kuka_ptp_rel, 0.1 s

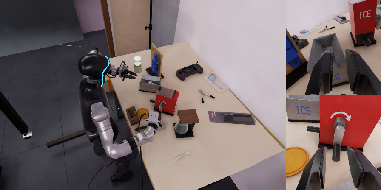R joints -12 -50 5 -4 37 5 42, 310 -135 95, 60 76 -24, 79 -60 9, 31. L joints -62 88 -114 3 -61 -69 5, 286 182 132, 77 -64 -6, -63 -73 -26, 19. Camera 29 -636 965, 23 60 -77, 93 -36 0

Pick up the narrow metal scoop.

R: PTP_REL {A1 -2.11, A2 -2.04, A3 1.43, A4 1.07, A5 -3.89, A6 -2.79, A7 3.42}
R: GRIP(29.8)
L: GRIP(18.5)
